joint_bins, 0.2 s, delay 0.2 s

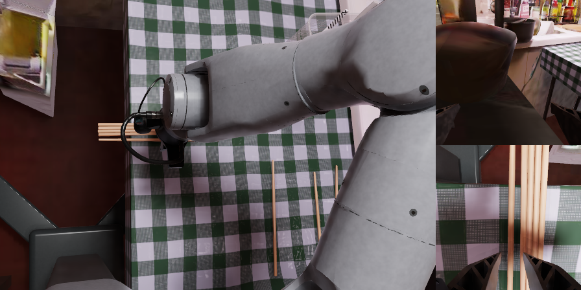R joints 20 -71 -71 -112 79 24 4, 292 -158 38, 0 0 -100, 100 -1 0, 19. L joints 160 -58 -134 -107 -48 -12 -45, 244 398 178, 88 -37 -30, -38 -92 3, 83. Camera 150 14 857, 14 -32 -94, -6 -95 31

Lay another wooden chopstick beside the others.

129 130 126 127 130 126 127 63 128 128 128 128 128 128 128 255
